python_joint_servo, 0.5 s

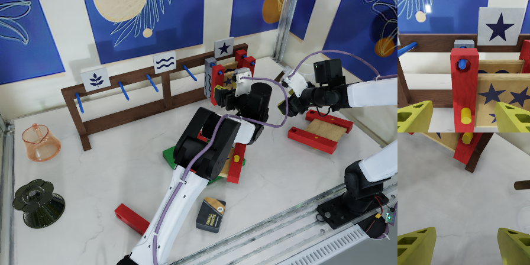R joints -7 73 33 1 -11 -33, 361 -320 109, 79 9 -61, 36 -87 33, 56. L joints -57 146 106 39 -59 1, 465 -145 148, 100 3 -1, 3 -100 -1, 57. Camera -200 257 693, 65 -29 -70, -41 -91 0
right.servo_j([-0.122, 1.269, 0.584, 0.026, -0.187, -0.575])
right.gripper.move(0.056)
left.servo_j([-0.995, 2.542, 1.858, 0.678, -1.026, 0.014])
left.gripper.move(0.057)

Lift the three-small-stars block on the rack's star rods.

right.gripper.move(0.057)
left.servo_j([-0.992, 2.557, 1.879, 0.688, -1.040, 0.007])
